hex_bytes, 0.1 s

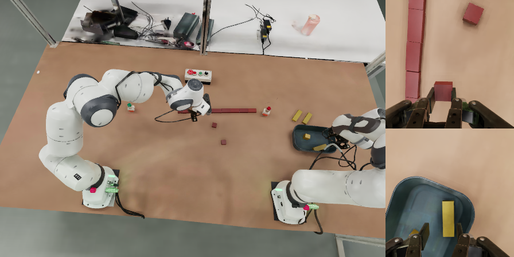R 810 1082 379, 0 100 0, 29 0 -96, 48. L 19 1117 548, -1 100 1, 15 1 -99, 28. Camera 1178, 1 92 39, 100 -2 0

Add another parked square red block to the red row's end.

8008008008008008007556E07338297FD7FC85CFF5
